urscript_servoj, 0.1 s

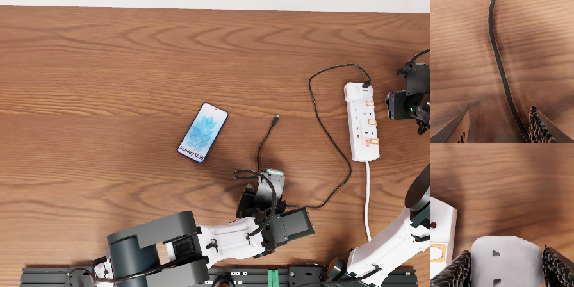R joints -29 117 78 -20 -14 -32, 447 -454 57, 55 -4 -83, 8 -99 10, 48. L joints -75 112 59 -17 -39 -54, 214 -86 24, 69 -6 -72, -18 -98 -9, 40. Camera 29 37 898, 33 -2 -94, 1 -100 2
servoj([-0.5004, 2.0387, 1.3527, -0.3408, -0.2402, -0.5520]) # right
rq_move(119) # right
servoj([-1.3114, 1.9592, 1.0244, -0.2930, -0.6882, -0.9484]) # left
rq_move(142) # left

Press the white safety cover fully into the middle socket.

servoj([-0.5178, 1.9840, 1.3113, -0.3914, -0.2760, -0.5434]) # right
rq_move(245) # right
servoj([-1.2846, 1.8397, 1.0825, -0.3833, -0.6633, -0.9082]) # left
rq_move(26) # left
